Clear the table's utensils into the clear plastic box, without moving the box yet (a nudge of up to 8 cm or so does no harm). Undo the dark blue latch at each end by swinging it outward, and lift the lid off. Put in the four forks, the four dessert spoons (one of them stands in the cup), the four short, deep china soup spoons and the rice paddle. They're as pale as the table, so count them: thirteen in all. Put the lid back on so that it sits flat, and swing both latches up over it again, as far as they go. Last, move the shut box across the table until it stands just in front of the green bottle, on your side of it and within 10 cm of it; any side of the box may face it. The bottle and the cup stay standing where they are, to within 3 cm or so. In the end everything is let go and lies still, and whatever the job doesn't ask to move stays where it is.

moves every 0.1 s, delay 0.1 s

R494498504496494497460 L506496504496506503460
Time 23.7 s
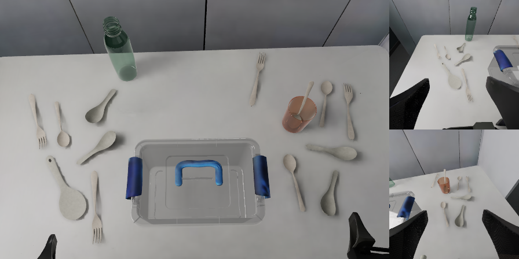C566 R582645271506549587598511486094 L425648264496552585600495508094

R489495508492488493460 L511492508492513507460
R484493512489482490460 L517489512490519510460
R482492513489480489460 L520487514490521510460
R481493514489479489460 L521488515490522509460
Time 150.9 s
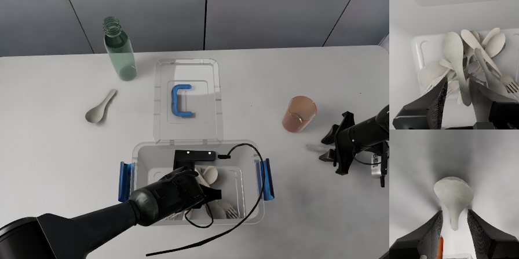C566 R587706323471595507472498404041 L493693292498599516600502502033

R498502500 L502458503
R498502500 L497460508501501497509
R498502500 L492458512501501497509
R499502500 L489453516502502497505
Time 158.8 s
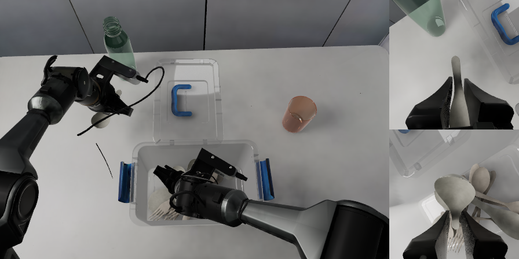C566 R496695299492595530584523451018 L448684350510594531591504458016

R503508498 L516471480501498503490
R503508498 L515471480501498503490
R503507498 L515470479501498503490
R502504499 L515469479501497503490
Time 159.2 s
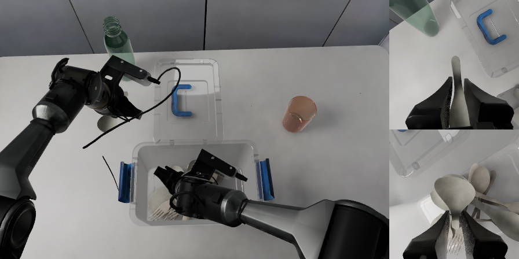C566 R496696299493595530584522451018 L454675343507595532591507460016

R501502499 L514471481501498503490
L509478487
L508479491
L507480493503499501490
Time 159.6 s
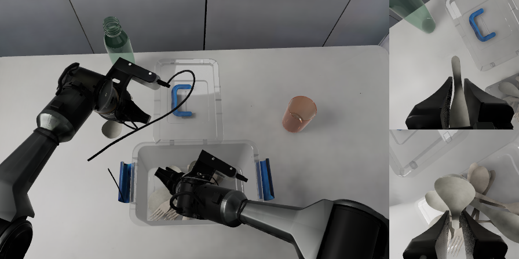C566 R496697299493595530585522451018 L458669337503595531592509462016

L507479494503499501490
L507480495503500501490
L506482495
L505483496
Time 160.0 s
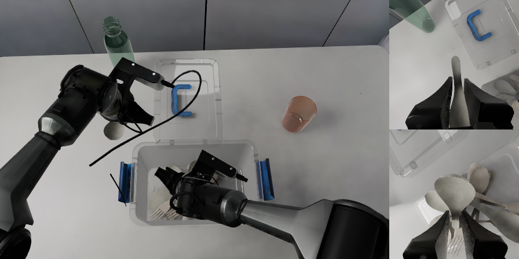C566 R496697299493595530585522451018 L460666335502595531592511463016

L505483496503500501490
L505483496503499501490
L504484497
L503486499
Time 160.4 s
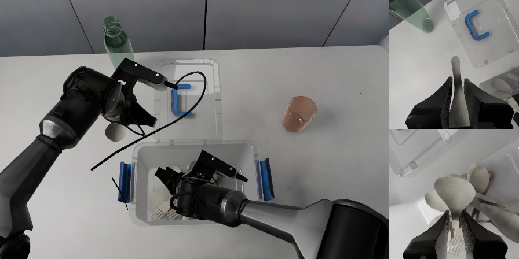C566 R496697299493595530585522451018 L462664333501595531592512463016

L502488500
L501488501
L501489501
L501489501
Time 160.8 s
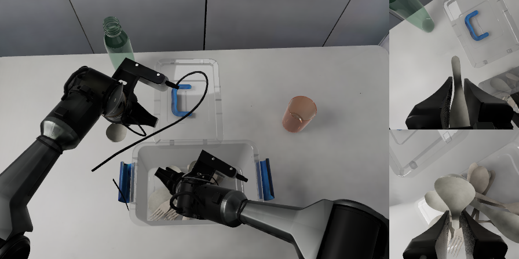C566 R496697299493595530585522451018 L462664333500595532592512464016

L501491500
L501495500
L500498500
hold
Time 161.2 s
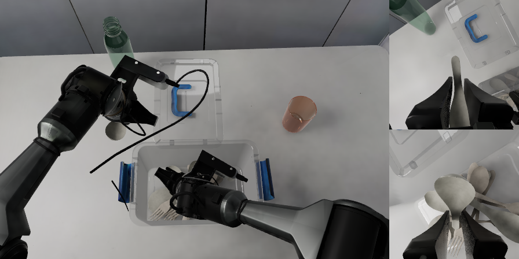C566 R496697299493595530585521451018 L462661333500594534592513464016

hold
R500500501500500500516
R500500500500500500516
R500500500500500500513
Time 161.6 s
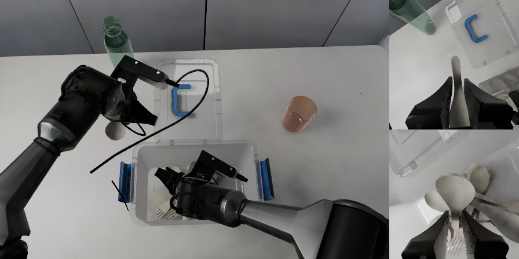C566 R496697299493595530585521451026 L462661333500594534592513464016

hold
hold
hold
R504485501501495499500
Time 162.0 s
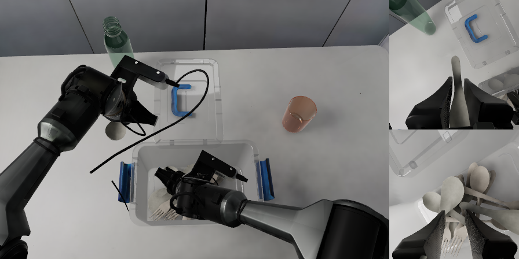C566 R496697299493595530585521451033 L462661333500594534592513464016

R509471501501490499500
R512459501501487498500
R511466500500490499500
R516473501500487498500
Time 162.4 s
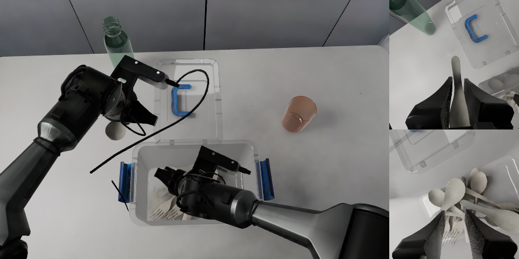C566 R498690298491595530590521461033 L462661333500594534592513464016

R519476503500483498500
R523475503501478497467
R525475502501476497467
R525475501502476497481
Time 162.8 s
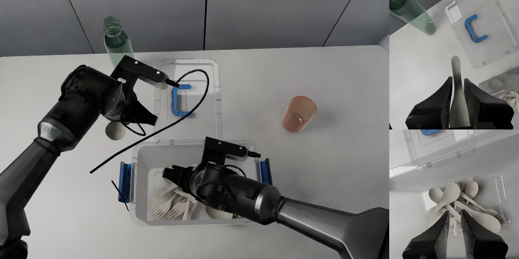C566 R503682299488595528596519480009 L462661333500594534592513464016

R525475501502476497500
R525474501502475497500
R525474501502475497500
R525475501503474498500
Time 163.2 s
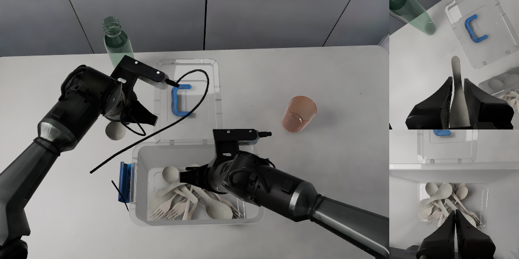C566 R511675300484595526599515507000 L462661333500594534592513464016

R525476501503474498500
R525478501503474498500
R525480500503475498500
R526482500503475499500 L512499491
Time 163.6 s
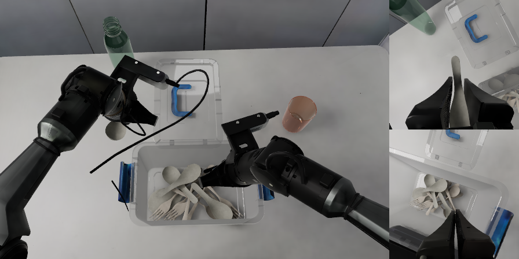C566 R519668301480595523593511535000 L462661333500594534592513464016

R526484500503474499500 L523498482500500499490
R526487500503474500500 L531499474
R525488499504474500500 L533501471499499498490
R526491499504474500500 L532503471
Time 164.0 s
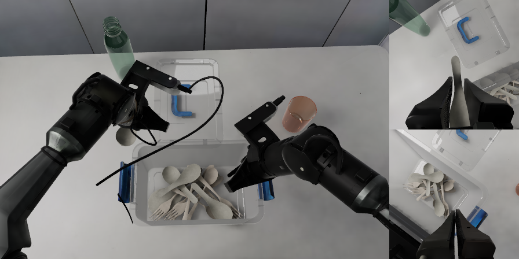C566 R528664302476595519579508560000 L470659328502594535592512463016

R526492499504474500500 L531503471499498498490
R526495500504474501500 L531504471
R526497500504474501500 L531504471499498499490
R526500499504474502500 L531504471499498499490
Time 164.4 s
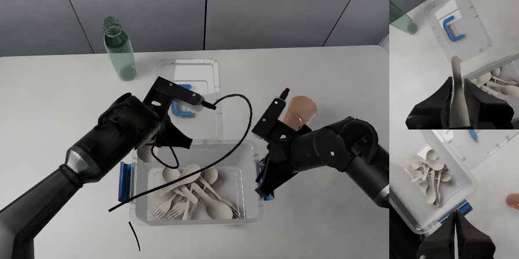C566 R537663303471595515559505580000 L481659319504594535593510464016

R527501499504474502500 L531504471
R527503499504474502500 L531506472500498499490
R527505500504474502500 L532507473
R527509499505474502500 L532513475500498499490
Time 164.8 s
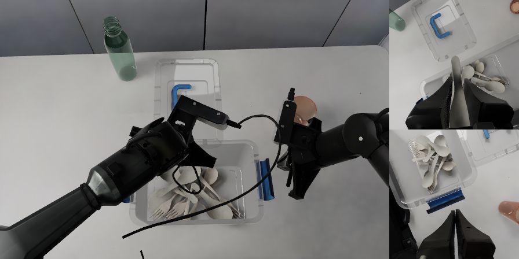C566 R546664303467594510534502594000 L492660310505593535593508465016

R528512499505474503500 L531519476500498499490
R524511499505478502500 L527529480
R519509499505481502500 L524536483
R510504499503489502500 L517544488
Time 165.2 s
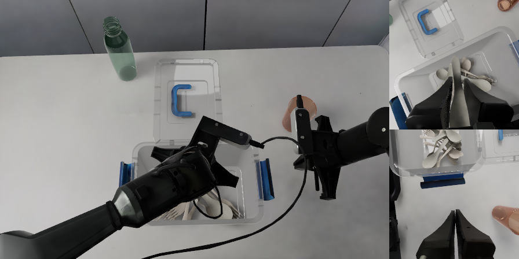C566 R555668303465593506508497600000 L502664302506593536594507466016

R503501499501494502500 L512547492
L507549497
R498499499 L504548499
R498499500 L502535500
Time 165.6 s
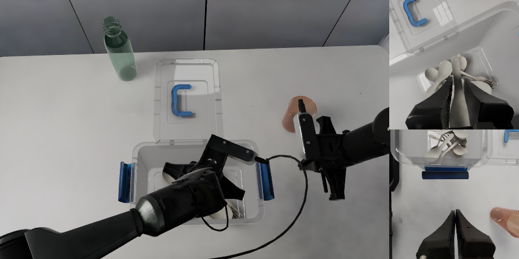C566 R557669303464593505500495600000 L505676300505593536594507467016

R498499500 L502531499
L502528499
L501529499
L500526498
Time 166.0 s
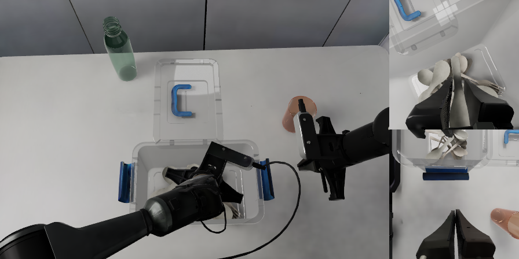C566 R556669303463593504500495600000 L505686300506593537594507467016

L500522498
L500519498
L500518498
L499517498
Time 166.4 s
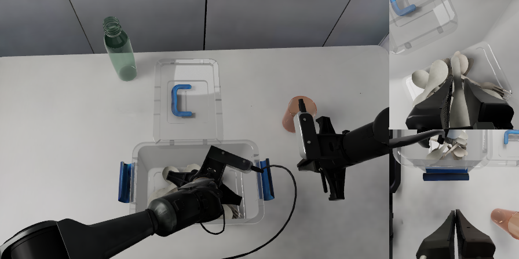C566 R556669303462593504500496600000 L506691300506593537594507467016

L499517498
L499517498
L499516498
L498513498
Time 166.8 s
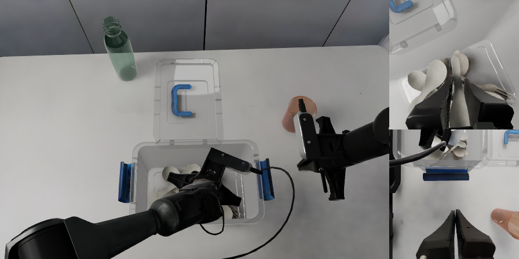C566 R556669303462593504500496600000 L506694300506593537594507467016

L498511497
L498509497
L497509497
L497509497
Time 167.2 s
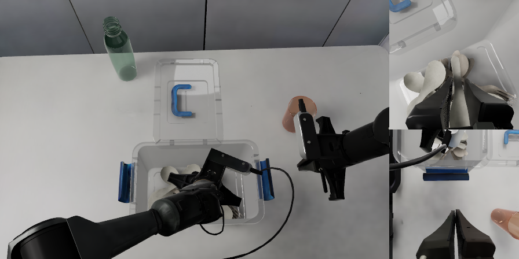C566 R556669303462593504500496600000 L506695300506593537594507467016

L497509497
L498507497
L499504498
hold
